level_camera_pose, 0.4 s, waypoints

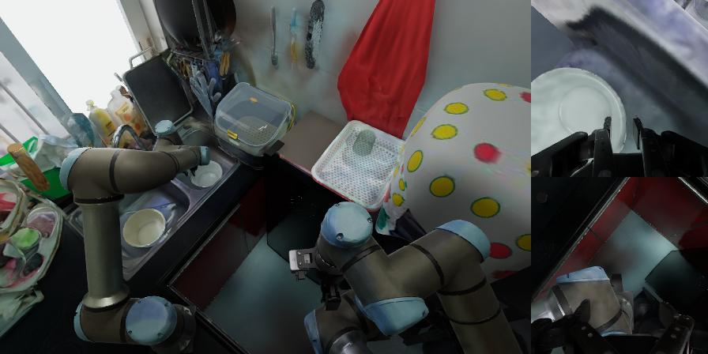R 120 732 197, 0 100 0, -4 0 100, 87. L -395 1139 820, 8 100 0, -99 8 -6, 30. Camera 1229, -2 82 57, 100 3 0
R530683299500600500496500600087 L401785455508600500401508494030

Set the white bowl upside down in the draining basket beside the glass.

L402792455508600500400508494000
